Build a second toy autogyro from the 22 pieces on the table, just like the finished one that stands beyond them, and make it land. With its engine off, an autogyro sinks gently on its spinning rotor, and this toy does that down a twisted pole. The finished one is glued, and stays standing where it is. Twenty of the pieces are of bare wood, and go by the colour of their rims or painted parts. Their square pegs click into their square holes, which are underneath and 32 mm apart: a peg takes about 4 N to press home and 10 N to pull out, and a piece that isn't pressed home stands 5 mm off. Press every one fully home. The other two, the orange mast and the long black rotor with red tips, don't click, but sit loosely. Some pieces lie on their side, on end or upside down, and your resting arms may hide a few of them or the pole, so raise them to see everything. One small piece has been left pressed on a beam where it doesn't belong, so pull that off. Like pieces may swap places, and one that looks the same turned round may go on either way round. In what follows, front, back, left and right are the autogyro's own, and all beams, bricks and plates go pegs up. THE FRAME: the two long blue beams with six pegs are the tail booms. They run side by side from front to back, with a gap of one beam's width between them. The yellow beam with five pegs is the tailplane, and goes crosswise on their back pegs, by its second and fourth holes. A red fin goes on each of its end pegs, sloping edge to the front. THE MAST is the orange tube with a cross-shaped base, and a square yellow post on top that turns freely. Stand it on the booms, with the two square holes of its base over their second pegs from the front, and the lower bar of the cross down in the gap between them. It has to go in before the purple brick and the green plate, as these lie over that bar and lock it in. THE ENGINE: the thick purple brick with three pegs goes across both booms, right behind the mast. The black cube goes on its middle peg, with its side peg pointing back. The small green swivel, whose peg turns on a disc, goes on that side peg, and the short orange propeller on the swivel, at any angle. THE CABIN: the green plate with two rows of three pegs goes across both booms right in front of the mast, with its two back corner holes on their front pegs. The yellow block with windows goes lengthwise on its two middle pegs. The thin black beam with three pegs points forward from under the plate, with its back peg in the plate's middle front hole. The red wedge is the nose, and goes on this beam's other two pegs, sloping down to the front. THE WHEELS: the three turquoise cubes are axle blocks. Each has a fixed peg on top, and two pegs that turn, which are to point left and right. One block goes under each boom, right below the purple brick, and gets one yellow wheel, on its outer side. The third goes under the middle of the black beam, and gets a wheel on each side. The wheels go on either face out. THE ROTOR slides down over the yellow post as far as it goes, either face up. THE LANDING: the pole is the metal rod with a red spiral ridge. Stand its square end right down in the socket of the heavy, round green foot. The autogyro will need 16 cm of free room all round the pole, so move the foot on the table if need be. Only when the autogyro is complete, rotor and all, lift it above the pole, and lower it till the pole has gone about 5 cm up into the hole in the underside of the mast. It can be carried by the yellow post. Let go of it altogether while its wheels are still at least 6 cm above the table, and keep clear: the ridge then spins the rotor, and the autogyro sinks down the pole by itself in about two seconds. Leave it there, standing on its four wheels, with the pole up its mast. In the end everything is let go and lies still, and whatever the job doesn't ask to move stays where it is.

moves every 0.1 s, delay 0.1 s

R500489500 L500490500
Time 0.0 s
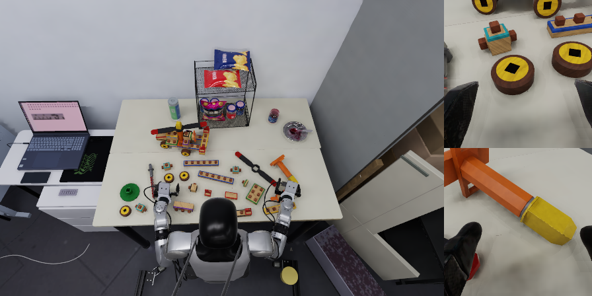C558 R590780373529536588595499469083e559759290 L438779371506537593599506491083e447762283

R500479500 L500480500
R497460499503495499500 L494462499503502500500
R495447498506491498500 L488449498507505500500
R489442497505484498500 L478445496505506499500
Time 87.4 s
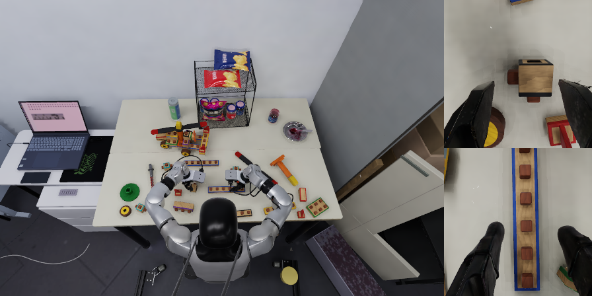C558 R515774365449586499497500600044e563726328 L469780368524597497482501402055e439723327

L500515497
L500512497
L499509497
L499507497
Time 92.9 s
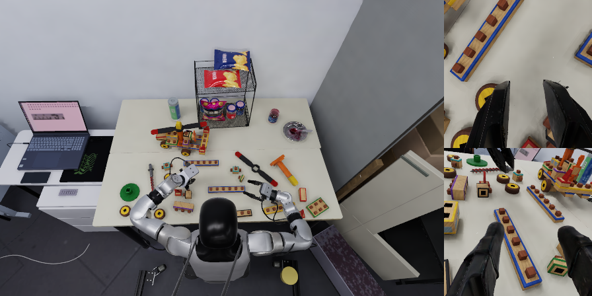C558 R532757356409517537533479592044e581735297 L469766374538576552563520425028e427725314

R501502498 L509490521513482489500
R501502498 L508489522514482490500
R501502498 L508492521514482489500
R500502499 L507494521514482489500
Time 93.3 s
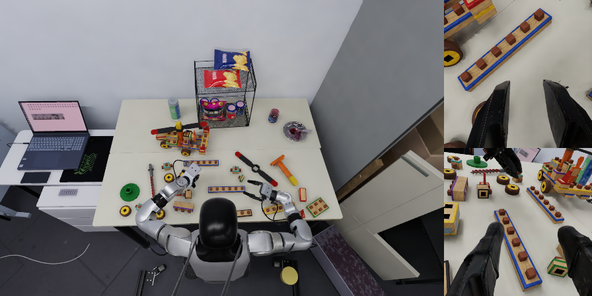C558 R532757356408516537534479592044e581735296 L473767380533564569580520443028e430734314

L506495521513481489500
L505497521513481489500
L504498521514481490500
L503500521514481490500
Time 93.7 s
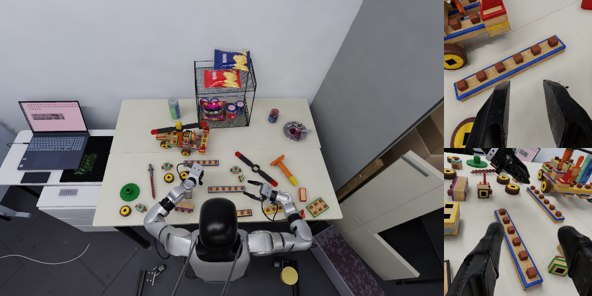C558 R532757356409516537534479592044e581735296 L477768386525550583592513464028e436744313

L503501520513482491500
L503502517511484493500
L501501513510487495500
L501501510508490496500
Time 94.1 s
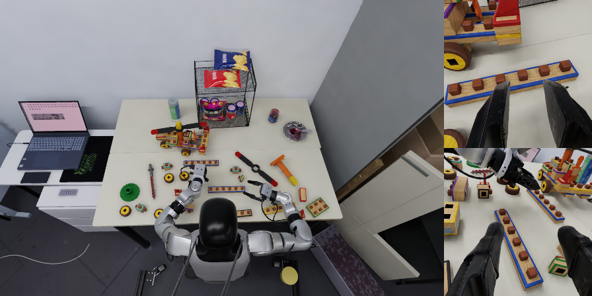C558 R532758356409516537534479592044e581735296 L479771392511538592599505485028e445752313

L502501508507492497500
L503500507506494497500
L503500506506495497500
L503500506506495497500
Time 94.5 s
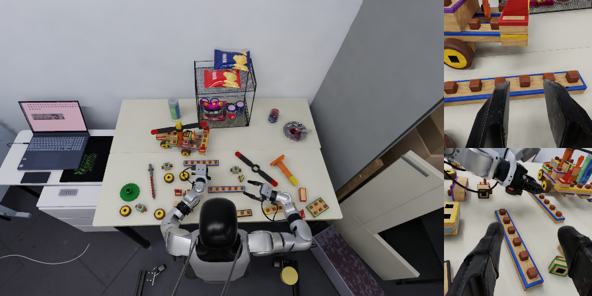C558 R532758356409516537534480592044e581735296 L480773394503532595600501496028e450755313

L504500506506495497500
L504498504504497499500
L503496502503499500500
L504493501
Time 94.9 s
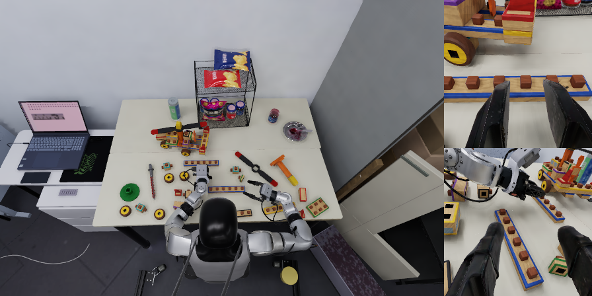C558 R532758356409516537534480592044e581735296 L480775396498529596600498502028e454756313

L506492501503501500500
L506492501503501500500
L506493501503502500500
L505493501
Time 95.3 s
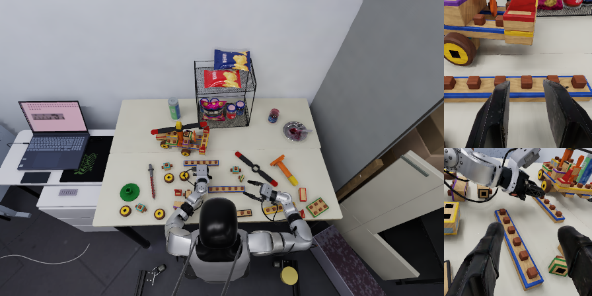C558 R532758356409516537534480592044e581735296 L480775396498529596600499503028e454756313

L504494501
L502496501
hold
hold
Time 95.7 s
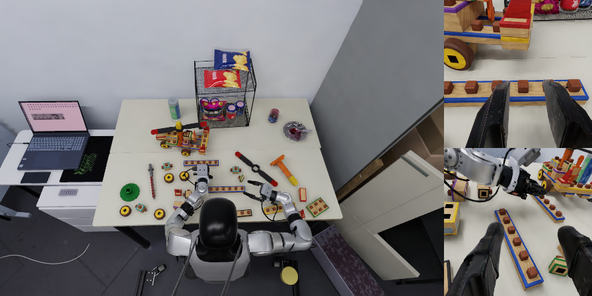C558 R532758356409516537534480592044e581735296 L481773396499527596600499502028e454756313

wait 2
R485499499 L500504501500499500500
R470499499 L499508503500498500500
R463499497 L498510503
R476500498 L499513508
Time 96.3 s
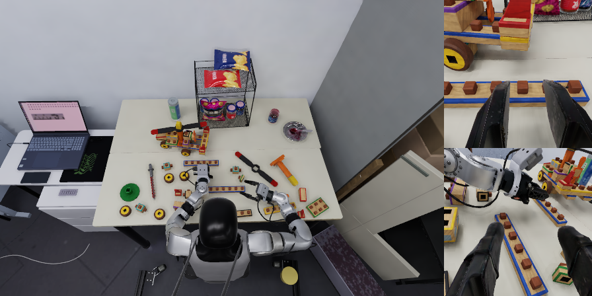C558 R527757356409516538535480592044e581735297 L481774397498526596600498502028e455756314

R489501498 L500515513
R497500499 L498516514
R498499499 L497515512
R498499499 L495512509
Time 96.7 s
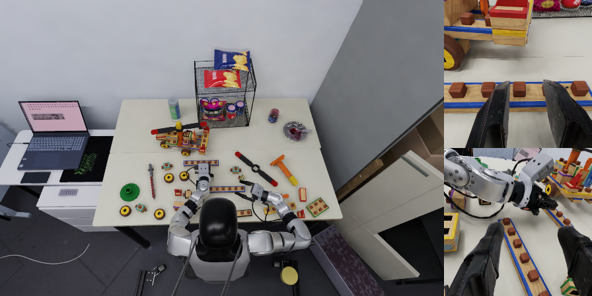C558 R523758356409516538534480592044e580736297 L481778401498526597600498502028e459755316

R498499499 L497510506
R498499499 L498507503
L499505502
L500503501499500501472
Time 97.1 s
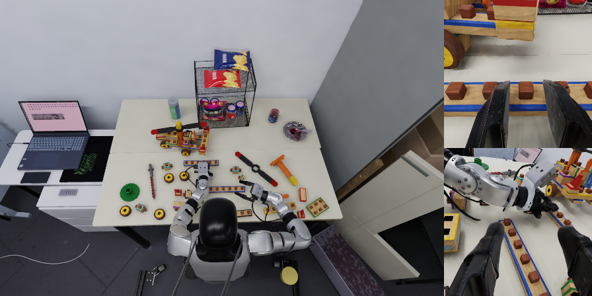C558 R522758356409516537534479592044e580736297 L480781403497526596600499503028e462754318

L501502500499500501472
L501502500499500500485
L501502500499500500490
L501502500499500500490
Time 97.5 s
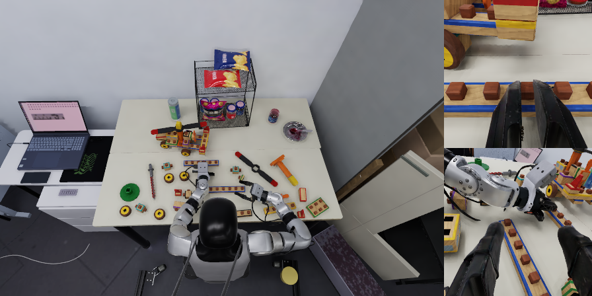C558 R522758356409516537534479592044e580736297 L480781403497526596600499503010e462754318

L501502499499500500490
L501492499
L501481499
L506471490505503501490
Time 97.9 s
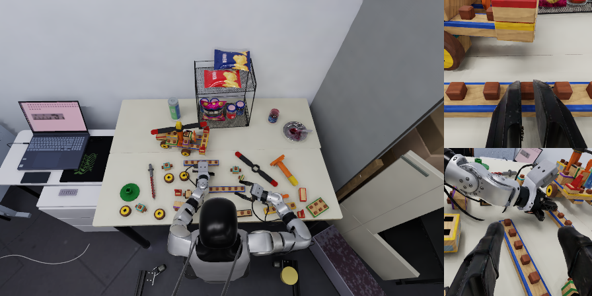C558 R522758356409516537534479592044e580736297 L480779403497527596600500503010e461754318

L512469481510505503490
L514473479511506504490
L516472477511507506490
L516474473510507509490
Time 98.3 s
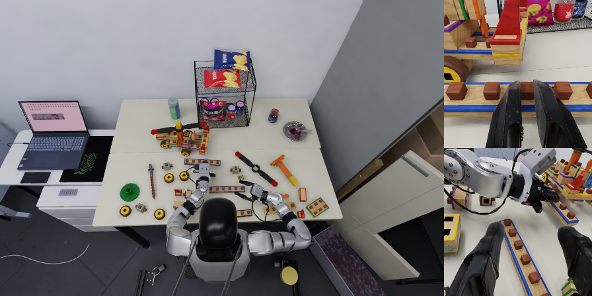C558 R522758356409516537534479592044e580736297 L483770398501518598600504498010e455755315

L516476472509507509490
L519478470507508509490
L518480467506507510490
L519481465506507511490e491503488
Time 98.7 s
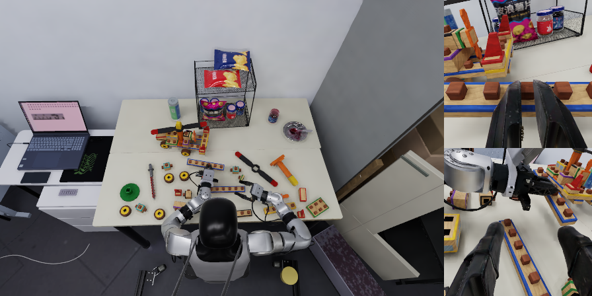C558 R522758356409516537534479592044e580736297 L489763388509510599598516490010e450756311

L519483464505507509490e494504488
L517484464504506508495
L516486466503505507500
L511491476501503505500
